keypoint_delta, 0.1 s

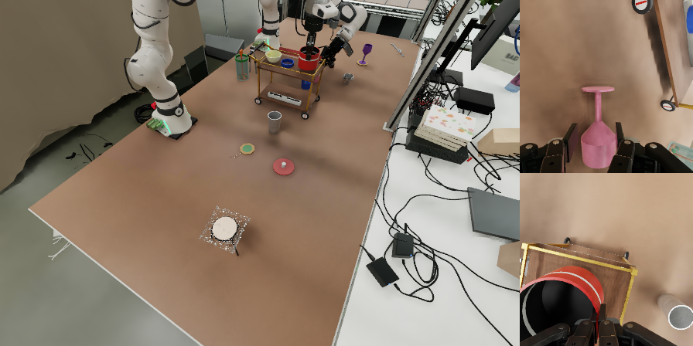R 215 479 1014, 0 100 1, -24 1 -97, 4. L 375 699 1363, -61 71 -36, -62 -71 -35, 44. Camera 780, -1 80 60, 100 1 0

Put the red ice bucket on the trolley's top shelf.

R499513500499500496501500504 L500500500497497498503503502
